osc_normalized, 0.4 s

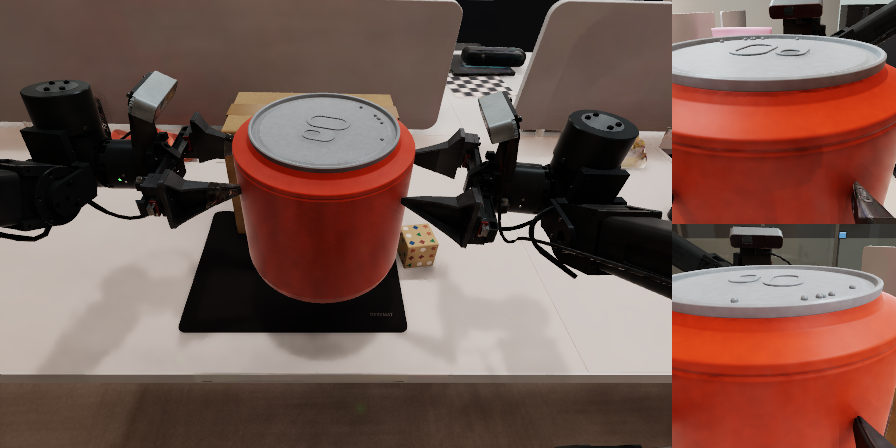R 283 -134 282, 16 99 0, 99 -16 -2, 87. L 299 72 282, 0 -100 -1, -100 0 1, 87. Camera -93 -33 547, 74 -3 -67, -1 -100 3

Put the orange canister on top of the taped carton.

[0.131, 0.023, 0.403, 0.015, -0.003, 0.002, -1.00, 0.120, 0.002, 0.396, -0.011, 0.000, 0.015, -1.00]
